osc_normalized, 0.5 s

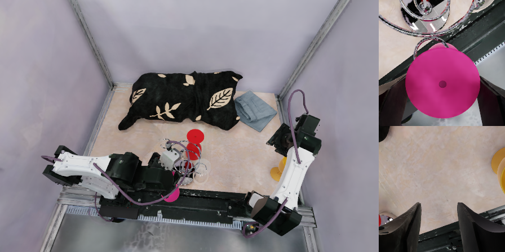R 232 -375 247, 55 -4 -84, -50 -81 -29, 44. L 38 69 265, 44 -43 -79, -61 -79 9, 77. Camera -179 -30 1000, 54 3 -84, 8 -100 1

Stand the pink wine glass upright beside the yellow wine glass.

[-0.010, 0.361, 0.166, 0.339, -0.178, 0.068, 0.00, -0.214, 0.054, 0.178, -0.244, 0.229, 0.034, -0.39]
